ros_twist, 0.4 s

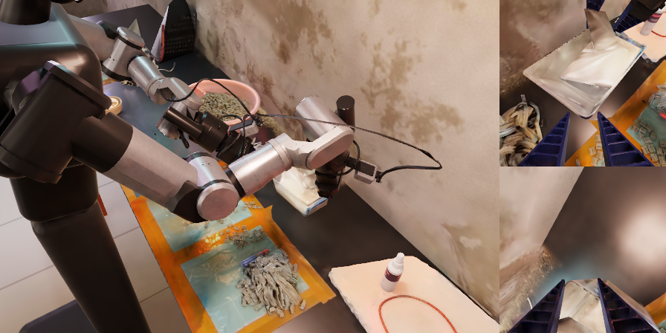R 538 -284 116, 40 5 -92, -75 -55 -36, 43. L 431 -134 114, 60 -59 -55, -68 -73 4, 37. Camera -16 -743 839, 40 61 -68, 84 -54 0

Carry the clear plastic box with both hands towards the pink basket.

right_twist: {linear: {x: -0.022, y: 0.125, z: 0.013}, angular: {x: 0.00, y: 0.01, z: -0.09}}
right_gripper: {position: 0.042}
left_twist: {linear: {x: -0.013, y: 0.132, z: 0.012}, angular: {x: -0.02, y: -0.01, z: -0.06}}
left_gripper: {position: 0.036}
